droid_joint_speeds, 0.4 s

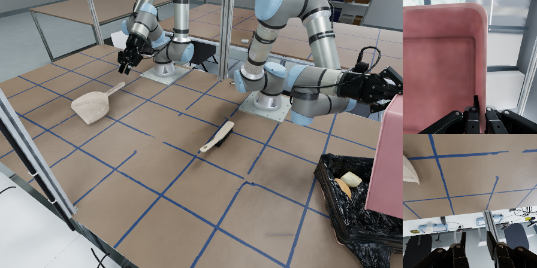R joints 100 -99 132 -175 -93 -169, 506 -164 286, 77 9 -64, -1 99 12, 34. L joints -46 -111 -111 55 122 -84, 451 832 452, 21 96 17, -4 -17 98, 5. Camera 1158 643 763, -64 -40 -65, -53 85 0

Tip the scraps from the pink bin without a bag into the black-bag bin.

[0.00, 0.00, 0.00, 0.00, 0.00, 0.00, 0.60, 0.03, 0.42, 0.09, -1.28, -0.05, -0.41, 1.00]
